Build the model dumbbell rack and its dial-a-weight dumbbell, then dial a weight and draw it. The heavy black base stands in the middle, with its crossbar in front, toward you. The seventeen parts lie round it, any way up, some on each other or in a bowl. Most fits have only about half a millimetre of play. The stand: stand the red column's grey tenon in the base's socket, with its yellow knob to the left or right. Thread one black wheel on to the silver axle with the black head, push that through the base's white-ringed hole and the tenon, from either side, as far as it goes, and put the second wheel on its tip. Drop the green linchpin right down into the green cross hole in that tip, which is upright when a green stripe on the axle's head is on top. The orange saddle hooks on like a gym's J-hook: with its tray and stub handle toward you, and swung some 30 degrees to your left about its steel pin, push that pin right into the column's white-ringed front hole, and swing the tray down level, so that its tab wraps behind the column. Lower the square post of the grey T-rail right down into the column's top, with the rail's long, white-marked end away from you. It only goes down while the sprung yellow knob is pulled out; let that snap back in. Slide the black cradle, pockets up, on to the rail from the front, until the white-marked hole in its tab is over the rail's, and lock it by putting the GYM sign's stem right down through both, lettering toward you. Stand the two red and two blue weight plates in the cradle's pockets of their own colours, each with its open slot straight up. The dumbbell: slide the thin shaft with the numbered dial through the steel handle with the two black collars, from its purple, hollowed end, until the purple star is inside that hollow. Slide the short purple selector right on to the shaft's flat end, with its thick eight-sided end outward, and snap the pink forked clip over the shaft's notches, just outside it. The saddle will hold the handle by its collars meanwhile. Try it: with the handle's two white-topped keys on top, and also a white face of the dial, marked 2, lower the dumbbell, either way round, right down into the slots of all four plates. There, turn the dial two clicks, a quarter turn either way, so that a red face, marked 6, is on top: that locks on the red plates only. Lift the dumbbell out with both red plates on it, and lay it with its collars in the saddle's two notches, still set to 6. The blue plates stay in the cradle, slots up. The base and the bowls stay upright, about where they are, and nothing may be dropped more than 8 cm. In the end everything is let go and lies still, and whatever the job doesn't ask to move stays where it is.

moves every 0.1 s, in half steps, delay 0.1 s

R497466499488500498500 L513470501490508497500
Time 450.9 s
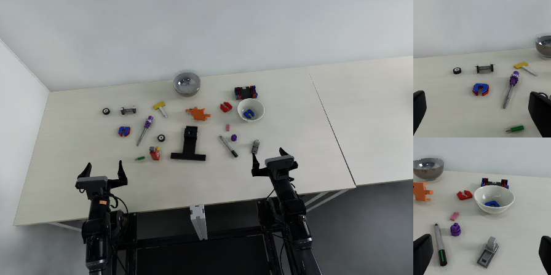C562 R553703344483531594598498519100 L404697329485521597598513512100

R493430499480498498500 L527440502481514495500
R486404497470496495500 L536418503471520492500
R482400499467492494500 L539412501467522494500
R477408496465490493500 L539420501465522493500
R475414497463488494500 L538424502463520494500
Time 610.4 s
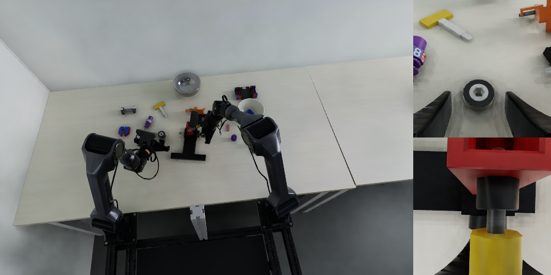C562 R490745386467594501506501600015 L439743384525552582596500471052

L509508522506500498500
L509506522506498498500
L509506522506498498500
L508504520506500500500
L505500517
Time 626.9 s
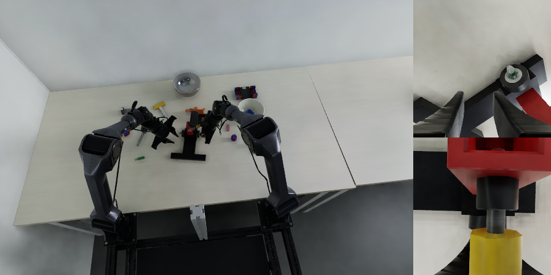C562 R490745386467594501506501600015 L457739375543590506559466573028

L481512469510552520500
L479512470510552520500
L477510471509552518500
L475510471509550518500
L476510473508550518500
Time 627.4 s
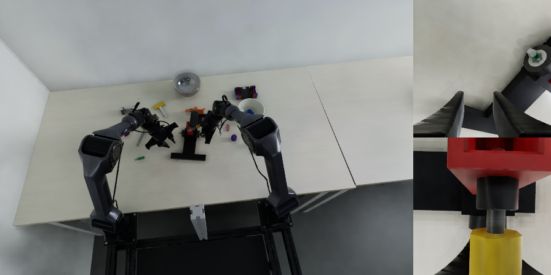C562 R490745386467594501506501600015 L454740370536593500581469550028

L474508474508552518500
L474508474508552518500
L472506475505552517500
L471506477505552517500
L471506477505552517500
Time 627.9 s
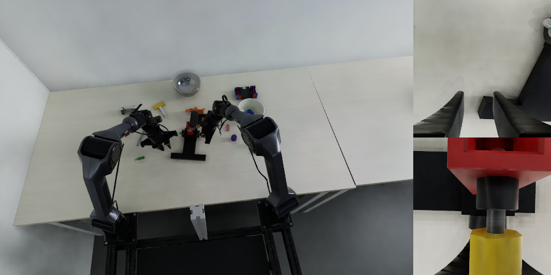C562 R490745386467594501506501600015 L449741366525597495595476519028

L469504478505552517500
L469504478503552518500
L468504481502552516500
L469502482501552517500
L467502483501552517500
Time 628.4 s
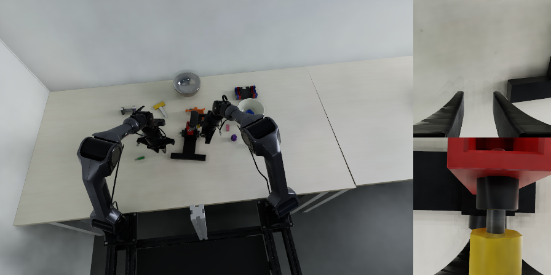C562 R490745386467594501506501600015 L443741362514599490598485485028

L467500483501552517500
L465498484501552517500
L466498486499552518500
L467498488499552518500
L465496488497552519500
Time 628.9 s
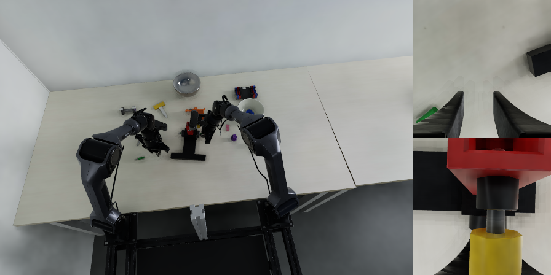C562 R490745386467594501506501600015 L437741359501599488588493453028

L465496488497552519500
L464494491496552517500
L464494491494552518500
L465492493494552518500
L465490493492552518500
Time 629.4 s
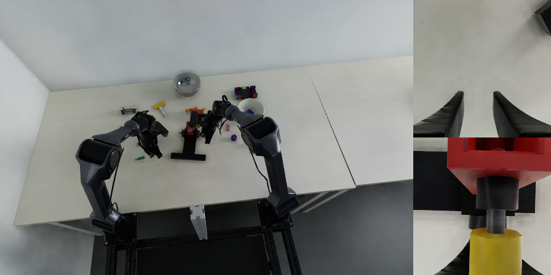C562 R490745386467594501506501600015 L431739358488598487568499426028

L465490495492548518500
L470492495494542518500
L472492496495536515500
L476492499495534513500
L478492498495532513500
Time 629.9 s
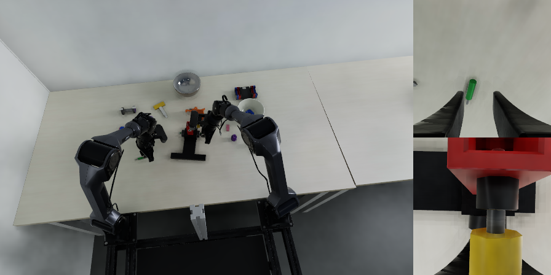C562 R490745386467594501506501600015 L426738357476596489544500410028

L478492498493532514500
L482494499494526511500
L487496499497518508500
L491498499499510507500
L493498499500506504500
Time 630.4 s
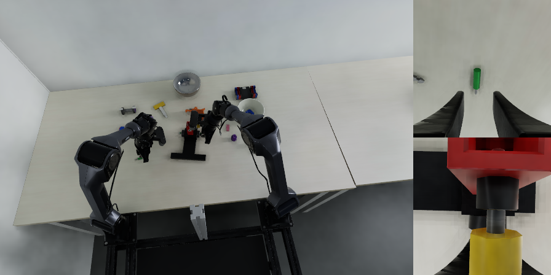C562 R490745386467594501506501600015 L423736357470595490530499405028

L496500500500504504500
hold
hold
hold
hold
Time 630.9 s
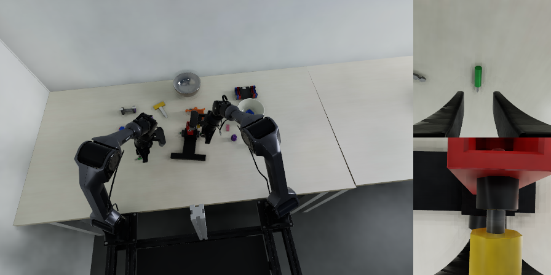C562 R490745386467594501506501600015 L422736357469594491528500404028

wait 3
L497514499
L493524499500496500500
L492534501
L492538506
L495528509
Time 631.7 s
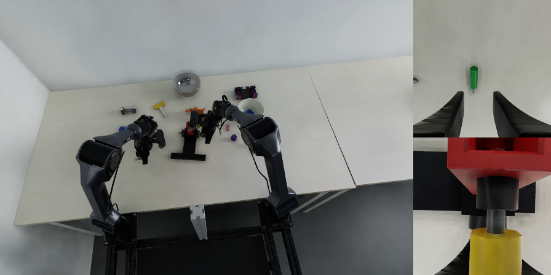C562 R490745386467594501506501600015 L421740355467594489528498404028

L495526509
L497524508
L496526506
L496520506
L497518508
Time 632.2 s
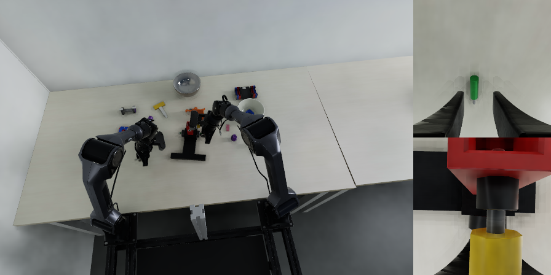C562 R490745386467594501506501600015 L420743355467594489528498404028

L497518508
L497522508
L496522506
L499516507
L499510507
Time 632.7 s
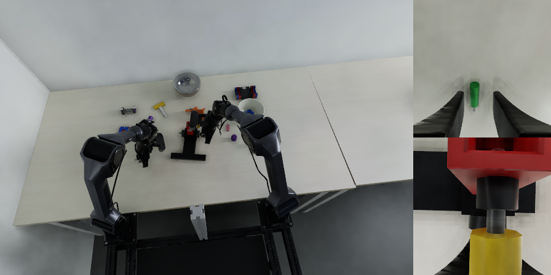C562 R490745386467594501506501600015 L420746355467594489528498404028

L499506507
L499506507
L499506507
L499506507
L500506504
L501504502
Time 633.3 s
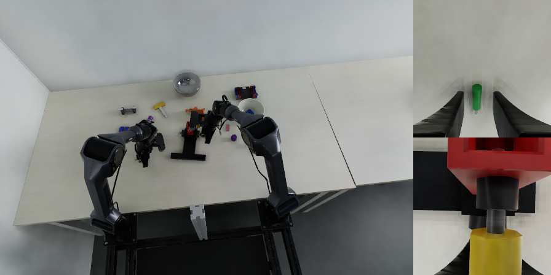C562 R490745386467594501506501600015 L420747356468594490528499404028

hold
hold
L500500500500500500472
L500500500500500500472
L500500500500500500486
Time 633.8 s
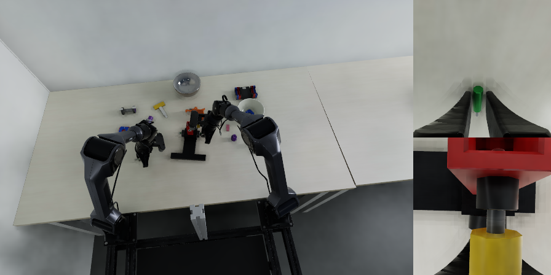C562 R490745386467594501506501600015 L420747356468594490528499404011

L500500500500500500492
L500500500500500500492
L500500500500500500492
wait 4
L500484500
R500502500497502499490 L501468502
L500454500
L501444502
L490452502516498498492
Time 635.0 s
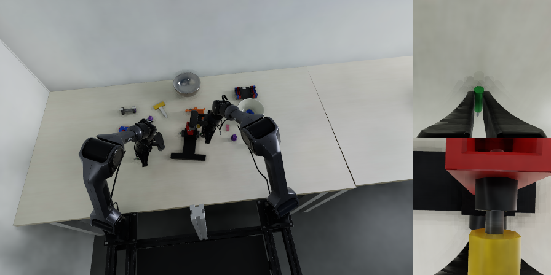C562 R490745386467594500506501600015 L419744356467594490528500404008

L477464501532494493492
L475476502545492488492
L479486511550494486492
L492488523551496481492
L502488527550498479492
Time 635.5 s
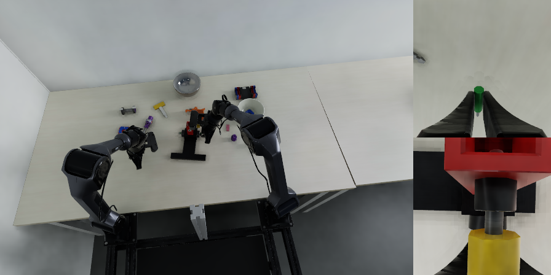C562 R490745386467594500506502600015 L415740355472596509532518407008

L518488534548500474492
L528486536546500470492
L540484540542502465492
L548482543540504462492
L559482543536506457492
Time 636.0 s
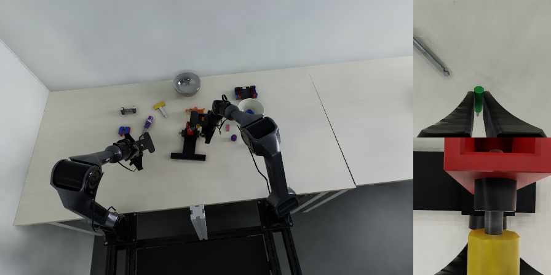C562 R490745386467594500506502600015 L419740360492592539539539417008

L566480544534506456492
L572474544529508454492
L577474544524508453492
L579476541518510449492
L581476538514512451492
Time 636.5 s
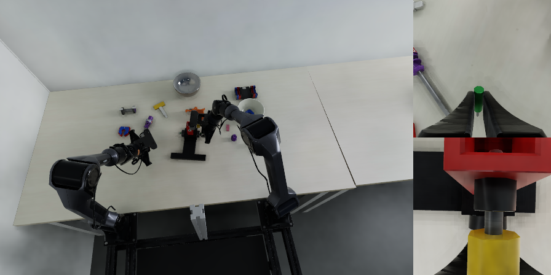C562 R490745386467594500506502600015 L431737367518582554547541422008

L579472541514512449492
L581466545512514450492
L578462548511514448492
L577462546507516449492
L573464546505516448492
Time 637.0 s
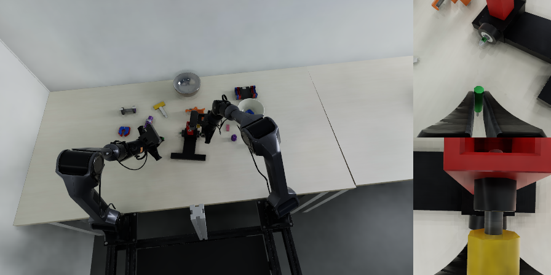C562 R490745386467594500506502600015 L446734374548568555553528420008

L568464545503518449492
L563466543503518449492
L558468541502520452492
L541472531501514465492
L534476529500514468492
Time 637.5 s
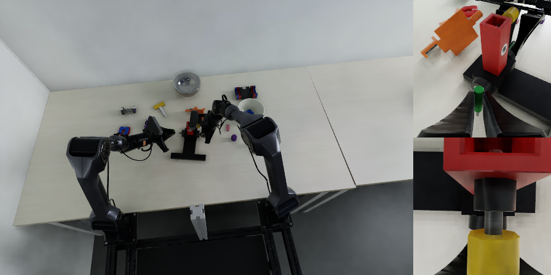C562 R490745386467594500506502600015 L459731382574547547549509414008

L529480529500514470492
L527480530500514470492
L517490521502510480492
L510496513504506488492
L506502508504502494492
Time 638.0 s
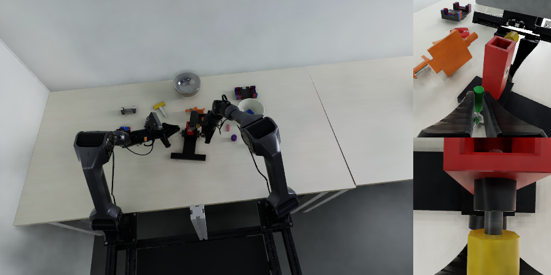C562 R490745386467594500506502600015 L463731386584536541544499410008

L504502509506502498492
L504502509507500497492
L503500512507500497492
L503496512507500497492
L503490512507498497492
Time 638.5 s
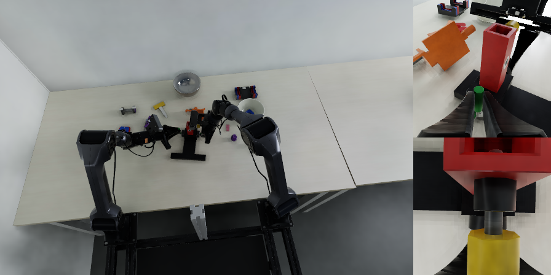C562 R490745386467594500506502600015 L463735385584536540543498410008

L502486514507498497492
L502484514507498497492
L501484513505498496492
L501484513505498496492
L502486510
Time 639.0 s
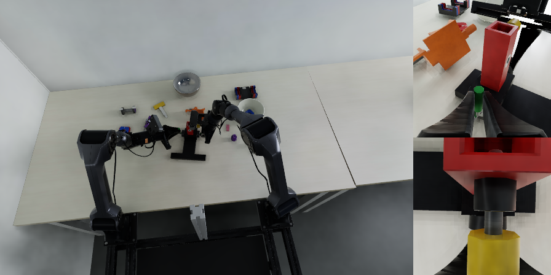C562 R490745386467594500506502600015 L463734386584535541544499410008

L500490506
L502494504
hold
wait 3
L501504497503500501492
L500510496
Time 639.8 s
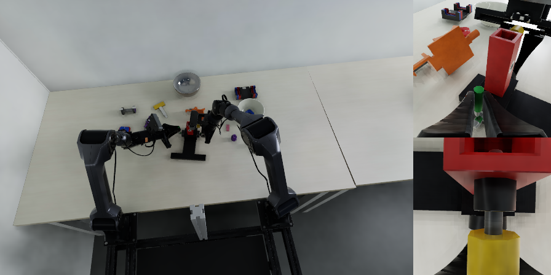C562 R490745386467594500506502600015 L463733387584534542545500410008

L502510495
L501514493
L503516492
L503516492
L503516492
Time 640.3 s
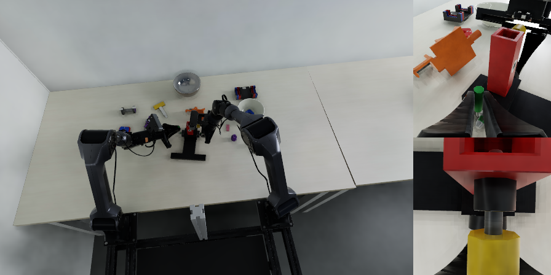C562 R490745386467594500506502600015 L463734388584533543545503411008

L503516492
L503516492
L503512492
L503510492
L503508492
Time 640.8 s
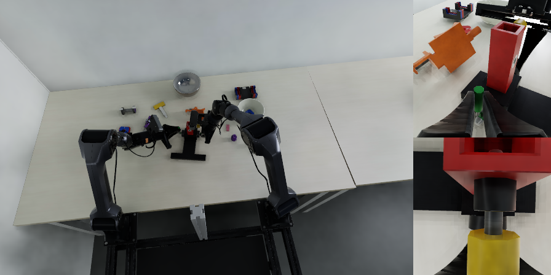C562 R490745386467594500506502600015 L463735387584534543545502411008

L503508492
L503508492
L503508492
L502506495
L502506495
L502506495
L502506495
L502506495
L500504496
L500504496
L501504497
L501504497
L501504497
L501504497
L501504497
L501504497
L501504497
L501504497
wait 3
L501496497
L501490497499502498492
L501494497
L502496499
L499500498
L497498503
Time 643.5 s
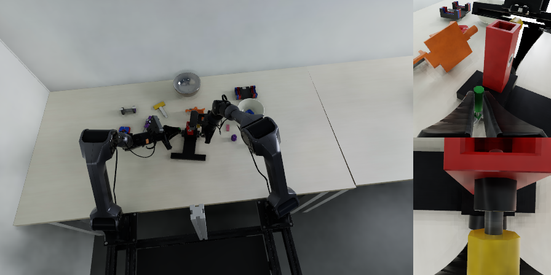C562 R490745386467594500506502600015 L463736386584533542544501410008

L498500505
L497502503
L497502503
L497500503
L497500503
L497500503
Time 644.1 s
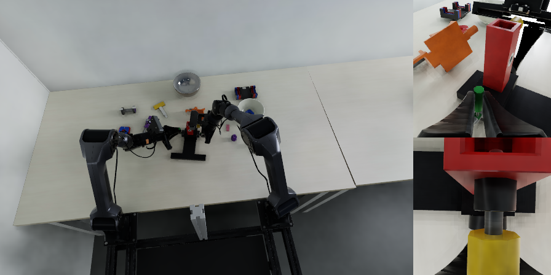C562 R490745386467594500506502600015 L463736387584533542544501410008

L497500503
L497498503
L497496503
L499494503
L499494503
L499494503
L499496503
L499496503
L499496503
L499496503
L499496503
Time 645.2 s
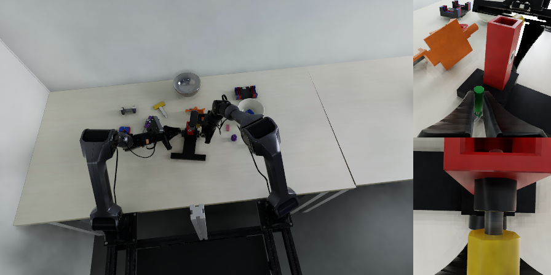C562 R490745386467594500506502600015 L463737387585533542544501410008

L499496503
L499496503
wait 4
L498502501
L496506502
L498510501
L498514501
L498518501
L498520501
L498516501
L498514501
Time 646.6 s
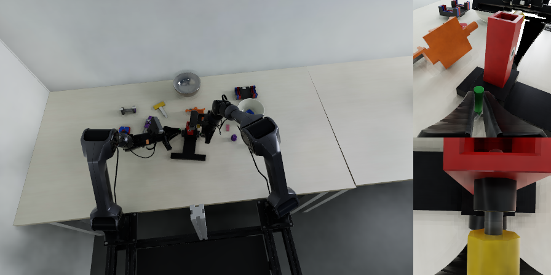C562 R490745386467595500506502600015 L463738387585533541543501410008

L498512501
L498510501
L498508501
L500508500
L498508501
L498506501
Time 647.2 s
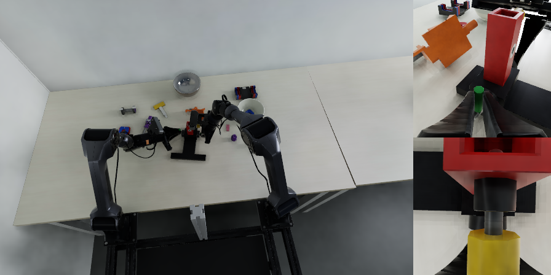C562 R490745386467595500506502600015 L463739387585532541543501410008

L498506501
L498506501
L498506501
L498506501
L498506501
L500500500500500500492
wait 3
R500500500502498499516
R500500500502498499516
R502500499500500500513
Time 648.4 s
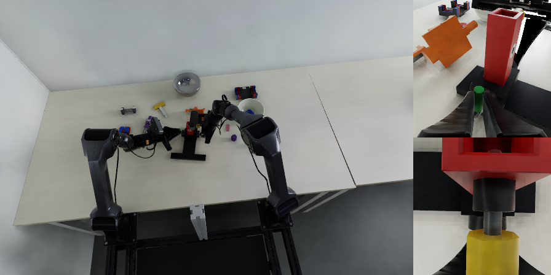C562 R490745386467594501506501600022 L463739387585532541543501410008

R503500497
R502500495
R502500495
R502500495
R500500496
R505480496
R509460496
R514442497
R518434501
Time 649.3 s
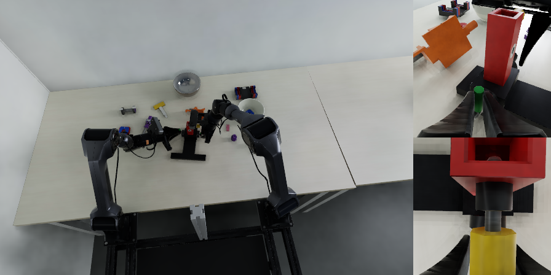C562 R490742385467594500506502600029 L463739387585532541543501410008

R518426492507502501500 L500500500500500500514
R520418481510506503500 L500500500500500500512
R519418468510508503500 L500500500500500500509
R521422461510510503500 L501490502
R524424458510512504500 L503488501
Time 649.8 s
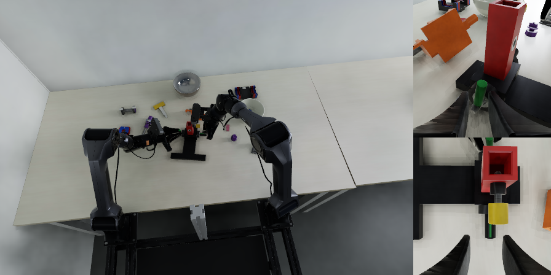C562 R493726383465593506509497600029 L463741386585534541543500410019

R523426456510512504500 L503488501
R523428456511512506500 L494480496
R524428458512514508500 L484470492
R525430460514514507500 L478464488
R525430460515516509500 L475462486
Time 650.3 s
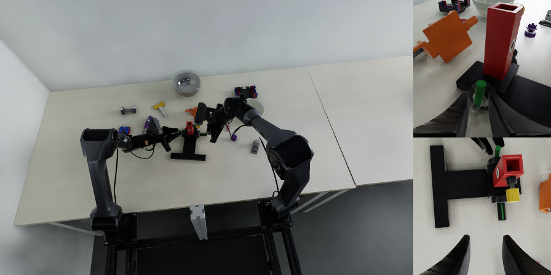C562 R497710373462591515518492598029 L461739386585534541544501410019

R526430459515518511500 L479462485
R526430459516520513500 L479462485
R526430459517522515500 L489468500507500508500
R526430459516522517500 L498472516515498515500
R526436463516522517500 L502480525518496523500
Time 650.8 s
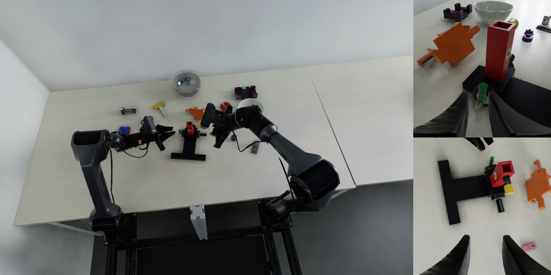C562 R502696363457586528531485594029 L456733385584534543544504410019

R527434465515524522500 L502484536523492529500
R526432463515528526500 L499480546524490533500
R519448477513522521500 L499482539521490526500
R516450481510522524500 L497476546522490528500
R518448480509526527500 L498470553524488533500
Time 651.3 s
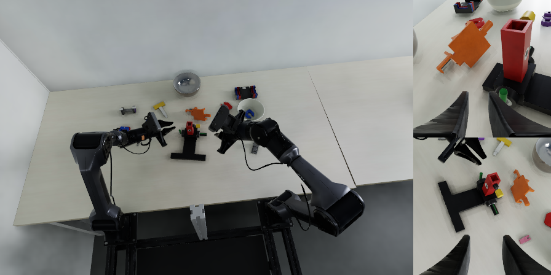C562 R507683355451576543548483586029 L456731390575543550545523414019

R518450480505530533500 L497464562529486538500
R515454483501534534500 L494460565530486542500
R508482493493534531500 L495458567526484543512
R503506497485534528500 L495456567525484544512
R502510504490524517500 L499452565522482543506
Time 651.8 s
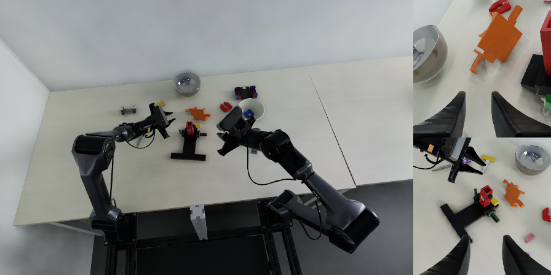C562 R510676351446566553567496574029 L455726401557552563540550423027

R502504504495512509500 L500450563520482544500
R500496506 L506450558516484545500
R500494506 L514450555510484546500
R500494504 L527456545504486546500
R500494504 L539462538497486546500
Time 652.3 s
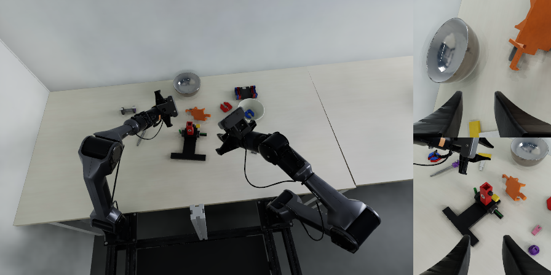C562 R510677350447566553573503568029 L457719413533559574527569433030

R500494504 L560482521488492544500
R499496503 L575498504478498541500
L560506493479500528500
L562514483479504522500
L566518477478508520500
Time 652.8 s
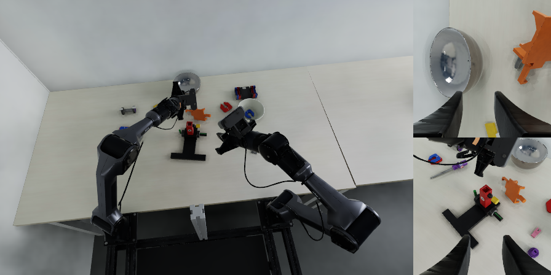C562 R510677351447565554573503568029 L469715416513571569509569428030

L574520474475510519500
L582522464475514517500
L583524459476516514500
L578526459477516512500
L560520467482512509500
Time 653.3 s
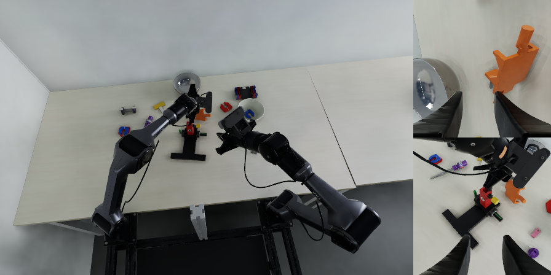C562 R510677351447565554573503568029 L485721410509583555493556417030

L550518469486510508500
L542514472487510505500
L540512475489510505500
L536510477488508503500
L530508479490508502500
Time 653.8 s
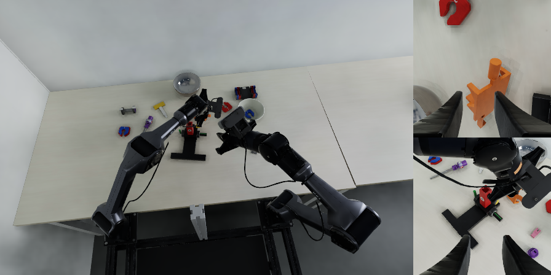C562 R510677351447565554573503568029 L493724406508588547484548414030

L525506481492506501500
L524504484494506502500
L523504486496504502500
L522504485496504502500
L522504485494504500500
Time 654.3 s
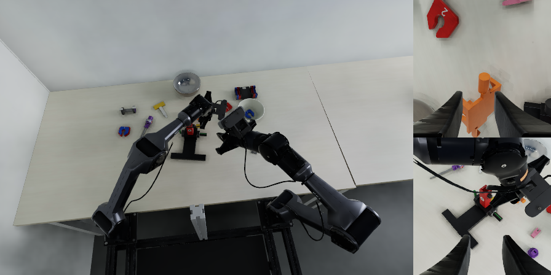C562 R510677351447565554573503568029 L497726403509590544481545413030

L519500488496504500500
L513498490
L510496492
L508496494
L507496495
L507496495
L507496495
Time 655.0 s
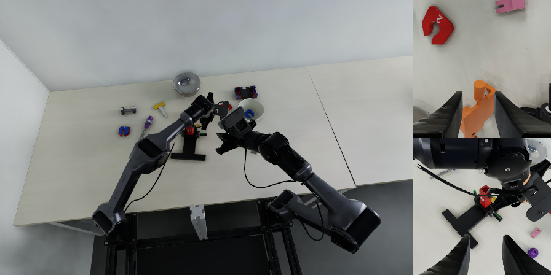C562 R510677351447565554573503568029 L498727402509590542480543412030

L505498496
hold
hold
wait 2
L499508507
L499518513500498500500
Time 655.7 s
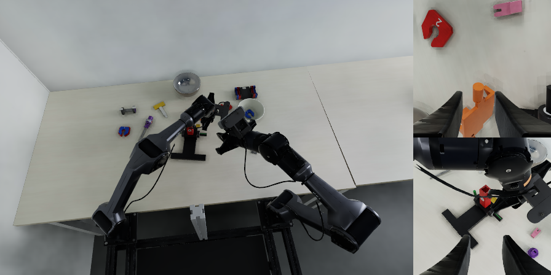C562 R510677351447565554573503568029 L499727402509590542479543412030

L500528515
L498532516
L496524512
L498518516
L499514518
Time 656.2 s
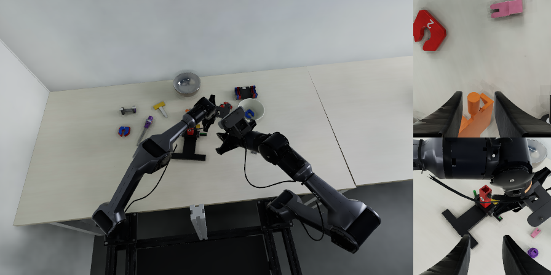C562 R510677351447565554573503568029 L500732403509591541479542412030

L499512518
L498510516
L500510515
L501510517
L501512517
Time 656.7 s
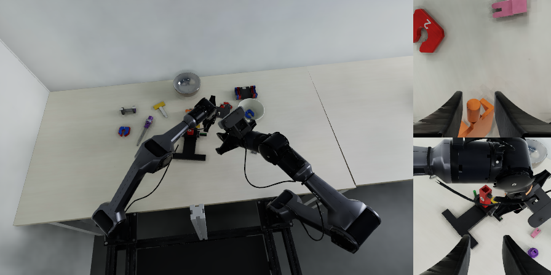C562 R510677351447565554573503568029 L500735404508591541479542411030

L500510515
L498506512
L497500510
L497498510
L497498510
